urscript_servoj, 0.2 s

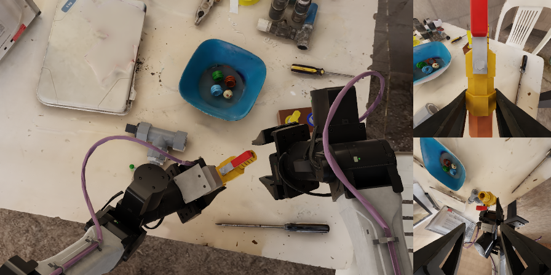R joints 16 93 87 -69 -29 84, 304 -54 229, 8 53 -84, -88 -36 -31, 58. L joints -25 84 19 33 25 14, 279 21 90, 51 -71 -48, -81 -59 2, 40. Camera 142 12 990, 23 4 -97, 17 -99 0
servoj([0.2852, 1.6252, 1.5168, -1.2016, -0.5106, 1.4653]) # right
rq_move(91) # right
servoj([-0.4399, 1.4703, 0.3276, 0.5831, 0.4413, 0.2451]) # left
rq_move(141) # left

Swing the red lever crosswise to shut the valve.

servoj([0.2784, 1.6299, 1.5188, -1.2238, -0.5222, 1.2970]) # right
rq_move(92) # right
servoj([-0.4420, 1.4658, 0.3260, 0.6346, 0.4236, 0.2355]) # left
rq_move(255) # left
